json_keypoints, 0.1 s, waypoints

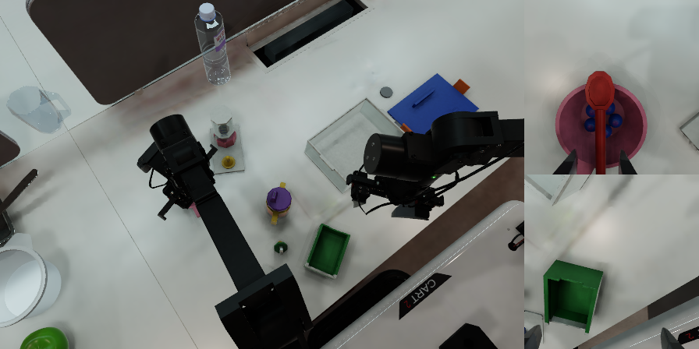R 234 5 128, -1 19 -98, -73 -67 -12, 76. L 496 278 69, 24 10 -96, 36 -93 -1, 26. Camera 206 291 772, 30 -21 -93, -57 -82 0
{"right": {"points": [235.1, -17.4, 245.5, 269.1, 37.3, 133.5, 199.3, -27.0, 121.8]}, "left": {"points": [466.5, 266.1, 185.1, 503.8, 257.1, 69.1, 487.4, 299.7, 69.5]}}

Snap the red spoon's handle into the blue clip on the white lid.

{"right": {"points": [235.7, -17.2, 245.0, 268.8, 36.9, 132.7, 199.4, -26.5, 121.5]}, "left": {"points": [470.2, 268.9, 160.1, 507.4, 259.7, 44.2, 491.4, 301.9, 44.5]}}
